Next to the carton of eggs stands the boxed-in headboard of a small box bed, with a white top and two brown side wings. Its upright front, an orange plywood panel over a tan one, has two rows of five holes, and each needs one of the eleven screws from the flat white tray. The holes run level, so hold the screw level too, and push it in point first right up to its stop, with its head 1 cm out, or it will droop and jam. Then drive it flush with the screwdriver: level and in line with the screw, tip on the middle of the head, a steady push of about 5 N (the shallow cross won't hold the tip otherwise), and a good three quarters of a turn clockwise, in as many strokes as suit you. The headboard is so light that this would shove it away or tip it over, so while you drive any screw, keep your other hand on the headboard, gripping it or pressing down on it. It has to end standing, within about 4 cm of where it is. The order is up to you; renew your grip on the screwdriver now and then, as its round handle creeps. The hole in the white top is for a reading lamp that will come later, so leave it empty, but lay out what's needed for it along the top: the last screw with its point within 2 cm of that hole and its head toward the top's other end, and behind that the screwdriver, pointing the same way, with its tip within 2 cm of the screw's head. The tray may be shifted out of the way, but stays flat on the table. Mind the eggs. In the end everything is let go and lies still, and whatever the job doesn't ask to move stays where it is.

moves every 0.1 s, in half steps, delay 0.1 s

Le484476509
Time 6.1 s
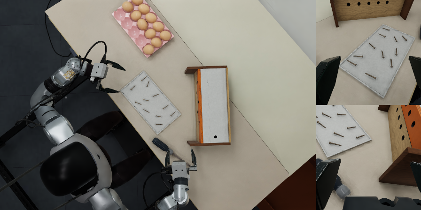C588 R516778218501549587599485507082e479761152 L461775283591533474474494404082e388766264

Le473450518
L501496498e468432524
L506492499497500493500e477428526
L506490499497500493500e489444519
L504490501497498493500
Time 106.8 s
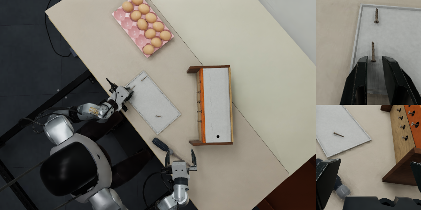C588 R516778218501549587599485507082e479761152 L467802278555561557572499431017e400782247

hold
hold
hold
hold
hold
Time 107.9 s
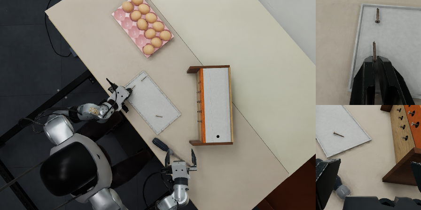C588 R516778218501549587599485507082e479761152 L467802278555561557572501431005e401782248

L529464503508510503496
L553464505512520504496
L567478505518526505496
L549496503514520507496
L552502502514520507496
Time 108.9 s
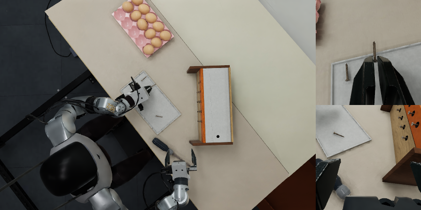C588 R516778218501549587599485507082e479761152 L490794280568553551548520415005e418779261

L555496509517518504496
L566490510519522504496
L555486512516518501496
L555490512517518504496
L567486512519522504496
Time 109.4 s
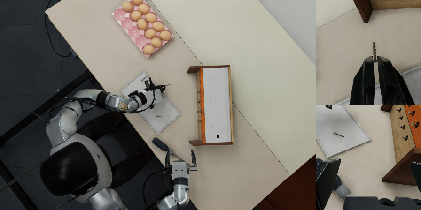C588 R516778218501549587599485507082e479761152 L503793280575550544531533411005e427774267

L559484514516518501496
L551490514515516503496
L552486512516518501496
L556480514517518500496
L539486507510512500496
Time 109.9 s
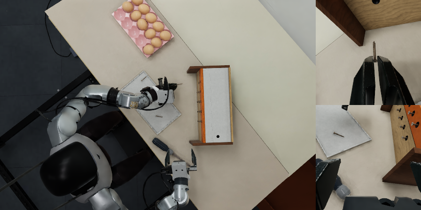C588 R516778218501549587599485507082e479761152 L515792282579548538516544412005e436768270

L533486508508508498496
L533482508508508498496
L533478508509508497496
L529480508508506496496
L526480508505506496496
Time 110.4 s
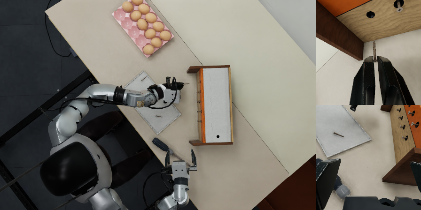C588 R516778218501549587599485507082e479761152 L521792282581547534507549413005e440764270

L526478508505506496496
L524478507505506496496
L525480505506506495496
L520480506505504496496
L515480506503500495496
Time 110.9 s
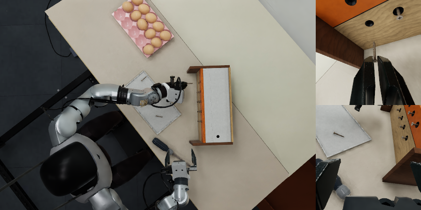C588 R516778218501549587599485507082e479761152 L524791283583547531503552415005e443763270

L511478505
L509478504502500494496
L510478507502500494496
L510478507502498494496
L508482506
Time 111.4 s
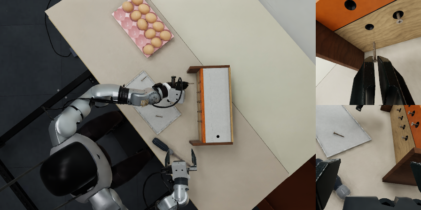C588 R516778218501549587599485507082e479761152 L525790283583546531502553415005e444762269

L504490505
L502494501
hold
hold
hold
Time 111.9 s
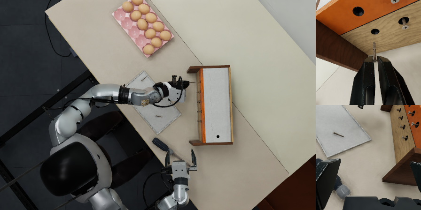C588 R516778218501549587599485507082e479761152 L526789284583545532504553415005e444762269

hold
L509500497500504500496
L521498495501508498496
L527502497500506500496
L523506499
L516506501
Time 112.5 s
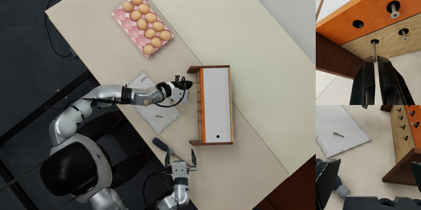C588 R516778218501549587599485507082e479761152 L529788283585544530502553415005e447760268

L512506504
L514504500
L516504501
L512504501
L510502500
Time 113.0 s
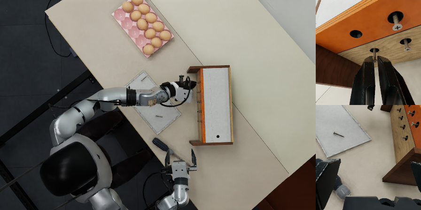C588 R516778218501549587599485507082e479761152 L533788283584545530503552415005e451758265

L510502500
L507502500
hold
hold
hold
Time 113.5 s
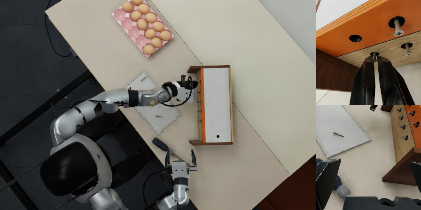C588 R516778218501549587599485507082e479761152 L534788283584545530503552415005e453757263

L501500498502502501520
L501500498502502501520
L494500498500502500514
L488500499
L475500497
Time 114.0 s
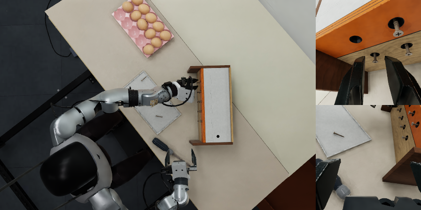C588 R516778218501549587599485507082e479761152 L534788283585544529501553415023e452758264

L462502498497496501500
L442506496490486498500
L430506495479476495500
L451500497483480496500
L448498501482478495500
